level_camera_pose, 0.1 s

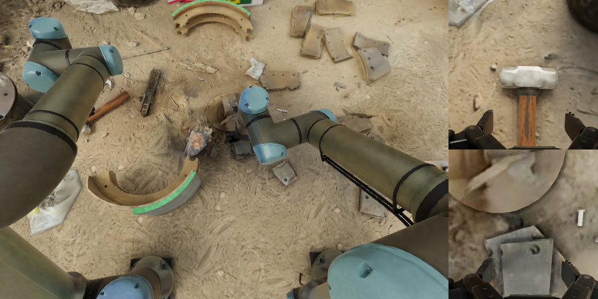R 84 785 287, 0 100 -1, 99 0 13, 85. L -522 734 412, -22 96 -20, -67 0 74, 87. Camera 817, 1 95 31, 100 -1 0
R521696322500600499599500513085 L369683353478596480433500574087

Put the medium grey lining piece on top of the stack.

R521692322500600500599500513085
